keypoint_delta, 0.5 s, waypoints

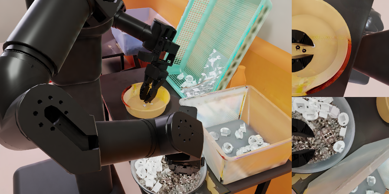R 109 644 531, 8 88 46, 99 0 -16, 28. L -5 657 911, -39 86 -32, -64 0 77, 19. Camera 686, 0 58 81, 100 0 0

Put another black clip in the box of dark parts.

R492439531467496493477497517 L500510500504500497498500504
